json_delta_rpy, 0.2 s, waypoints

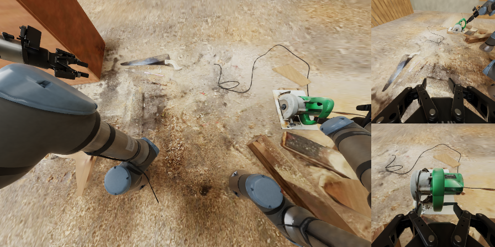R 342 -673 199, 60 2 -80, 2 -100 -1, 87. L 465 501 356, 28 -65 -71, -92 -39 0, 65. Camera 68 5 765, 35 4 -93, 6 -100 -2

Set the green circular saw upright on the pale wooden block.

{"right": {"position": {"x": -8.1, "y": -1.4, "z": 19.1}, "rotation": {"roll": -0.2, "pitch": -0.1, "yaw": 0.0}, "grip": 1.00}, "left": {"position": {"x": 0.0, "y": 0.1, "z": -0.2}, "rotation": {"roll": 0.0, "pitch": -0.1, "yaw": 0.1}, "grip": 0.75}}
